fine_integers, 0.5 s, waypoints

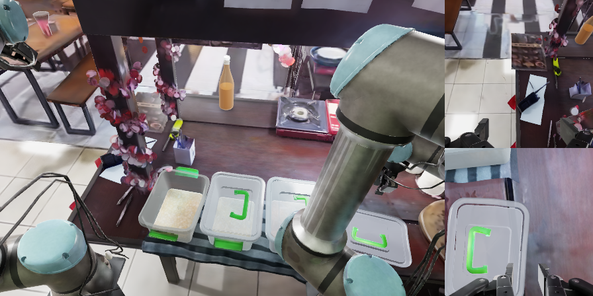R 409 -503 148, 0 0 -100, 99 -11 0, 34. L 374 549 524, 47 -1 -88, 0 -100 2, 88. Camera -252 -71 899, 72 10 -69, 13 -99 0
40903,-50300,14833,-23349,-20936,10,3397,37369,54906,52354,30316,69,7658,8759

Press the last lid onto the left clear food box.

41334,-51363,14728,-24098,-20070,6,3421,37371,54906,52355,30316,69,7659,8760
